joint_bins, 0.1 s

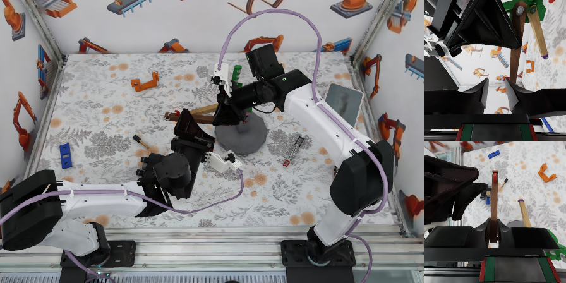R joints 28 96 89 -44 -49 -34, 306 -19 233, 2 85 -52, 99 -9 -12, 16. L joints -67 80 36 46 -52 100, 280 55 267, 97 -24 1, 4 10 -99, 41. Camera -177 -3 948, 50 -1 -87, 0 -100 1

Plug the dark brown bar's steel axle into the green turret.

129 130 130 128 128 128 0 128 128 128 128 128 128 117
